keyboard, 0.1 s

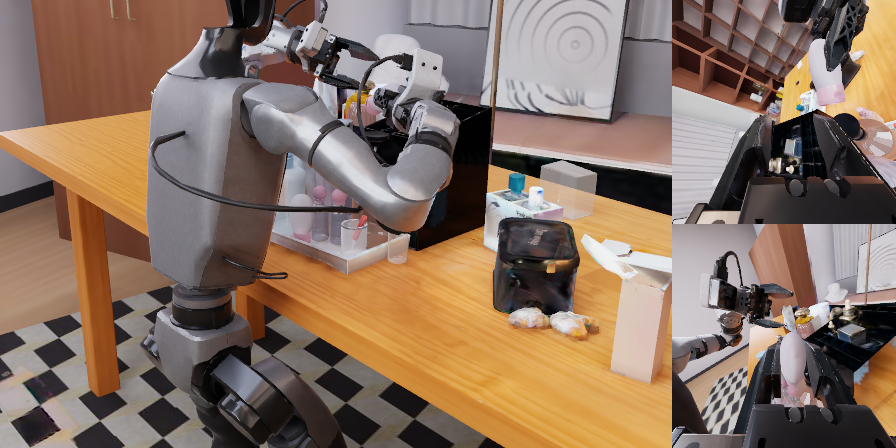R 81 252 1258, -33 -5 94, 89 32 32, 26. L 53 225 1331, 91 23 -35, -37 82 -43, 45. Camera 530, 0 35 94, 100 -1 0

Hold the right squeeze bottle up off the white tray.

R> d2 r1 w2 i1 e1 j1 x13 L> d1 i1 x1
